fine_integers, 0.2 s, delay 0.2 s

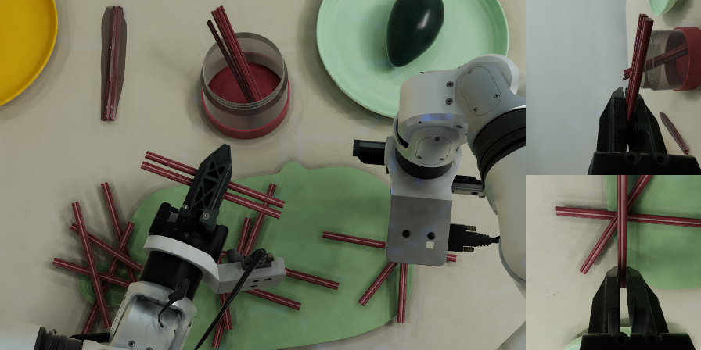R 306 -144 35, -5 0 -100, 11 99 0, 5. L 323 27 102, 93 -36 -1, 3 12 -99, 2. Camera 26 -20 833, 36 2 -93, 0 -100 -2
30625,-14371,3451,-1629,-30843,-23,545,32301,2749,10210,-9126,15196,-13749,245

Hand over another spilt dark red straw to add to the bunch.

31293,-12200,7104,-7518,-30461,1415,0,32308,2743,10237,-9130,15187,-13732,0
